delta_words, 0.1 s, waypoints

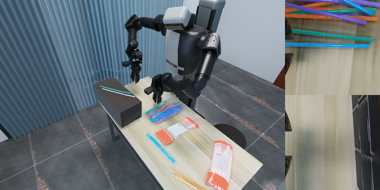R -70 870 1206, -10 99 -7, -57 0 82, 39. L 122 959 1027, 0 100 2, -66 -2 75, 21. Camera 997, 0 65 76, 100 0 0

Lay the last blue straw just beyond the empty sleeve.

R right 0 tipaway 0 open 1 L right 2 down 3 near 3 tipnear 1 cw 1 open 1
